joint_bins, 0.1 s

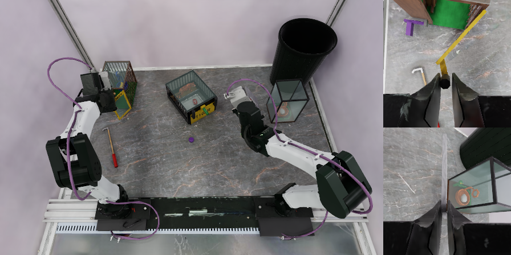R joints 34 75 39 12 39 -21, 356 -207 184, 94 -12 -31, 8 -82 57, 6. L joints 10 90 67 -24 2 2, 401 377 151, 66 10 -74, 14 -99 -1, 13. Camera -176 1 949, 50 4 -86, 0 -100 -4

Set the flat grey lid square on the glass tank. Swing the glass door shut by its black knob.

132 133 129 136 135 112 0 132 134 135 125 133 134 0
